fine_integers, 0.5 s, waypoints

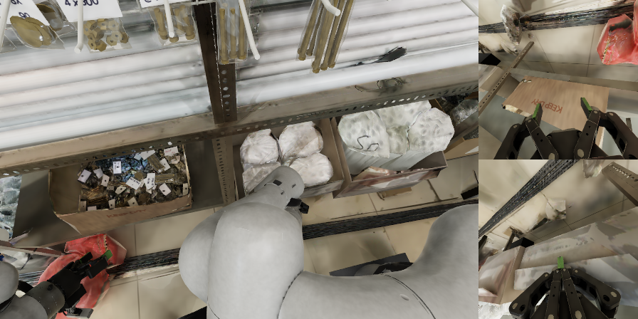R 335 -261 95, 49 -38 -79, 49 87 -11, 0. L 289 413 117, 60 -42 -68, 16 90 -41, 88. Camera 100 -10 1002, 43 -10 -90, -22 -98 0
33497,-26095,9455,5921,24431,-3542,0,28932,41296,11729,132,23997,-5885,8760

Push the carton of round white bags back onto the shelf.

34982,-26407,9451,5933,24255,-3516,2,28923,41307,11718,142,24007,-5898,8757
